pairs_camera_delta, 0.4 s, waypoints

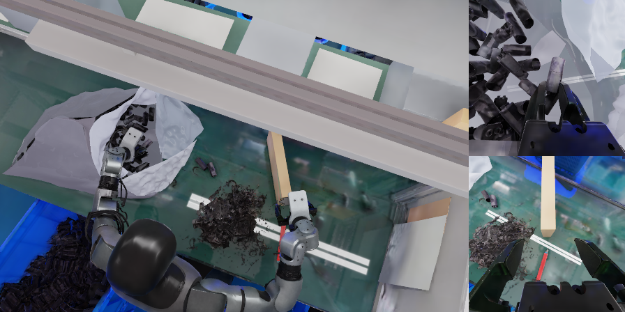R 176 151 995, -7 -35 93, 99 -11 4, 80. L -343 -29 1203, 31 -20 93, 86 48 -18, 17. Camera 1181, -1 -30 -95

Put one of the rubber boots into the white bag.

R: position x=+0 y=+0 z=+0 rotation rx=-0.4 ry=-0.1 rz=-0.1 grip=+1 | L: position x=+1 y=-5 z=-3 rotation rx=+1.1 ry=-0.1 rz=-0.2 grip=-13
